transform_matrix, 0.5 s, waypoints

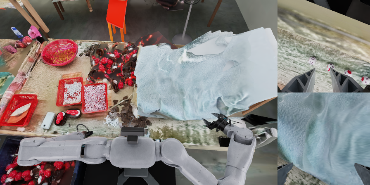R 255 -508 302, 72 38 -58, 48 -88 2, 78. L 190 401 29, 43 -8 -90, -28 94 -21, 19. Camera -102 -33 1264, 49 1 -87, 3 -100 0
right matrix: 0.505 0.483 0.715 0.255 0.293 -0.876 0.384 -0.508 0.812 0.016 -0.584 0.302; gripper: 0.078
left matrix: -0.862 -0.275 0.426 0.190 -0.339 0.938 -0.079 0.401 -0.378 -0.212 -0.901 0.029; gripper: 0.019

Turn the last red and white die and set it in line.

left matrix: -0.609 -0.790 -0.073 0.233 -0.768 0.610 -0.195 0.390 0.199 -0.063 -0.978 0.039; gripper: 0.020
